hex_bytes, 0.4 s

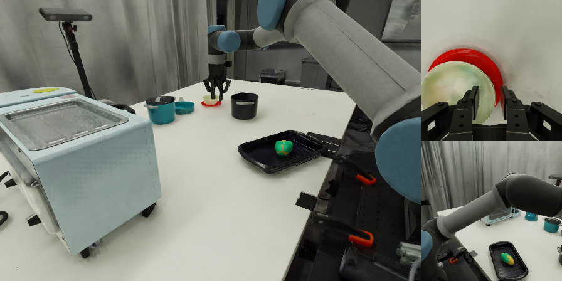R 22 307 1052, 0 100 0, 92 0 -39, 25. Camera 348, -1 45 89, 100 3 0

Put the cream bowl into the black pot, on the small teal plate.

800800805800800800FE9
